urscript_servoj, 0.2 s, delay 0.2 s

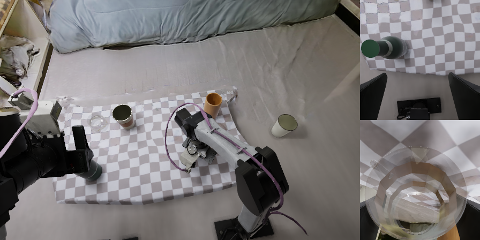R joints 24 107 80 -69 18 -109, 334 -193 33, 3 -32 -95, 73 66 -20, 87. L joints -6 76 115 -87 -1 -1, 247 226 315, 67 -6 -74, -9 -100 0, 87. Camera 57 -17 755, 48 -8 -87, -16 -99 0
servoj([0.4176, 1.8630, 1.3914, -1.2077, 0.3080, -1.8974]) # right
rq_move(0) # right
servoj([-0.1102, 1.3277, 2.0026, -1.5103, -0.0172, -0.0128]) # left
rq_move(1) # left

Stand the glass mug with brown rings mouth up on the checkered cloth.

servoj([0.4121, 1.8491, 1.3940, -1.2073, 0.3061, -1.8897]) # right
rq_move(0) # left
